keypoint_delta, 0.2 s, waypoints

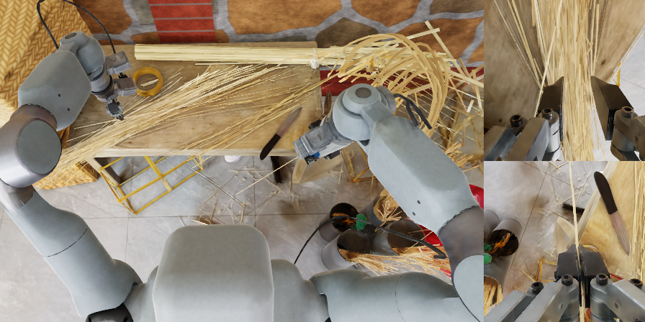R 169 927 383, -13 98 17, -46 -21 86, 3. L -364 1050 543, 0 100 1, 46 1 -89, 23. Camera 1572, -1 93 35, 100 1 0

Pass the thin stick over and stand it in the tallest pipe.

R518487482518500503523503495 L501510499503500496499500504
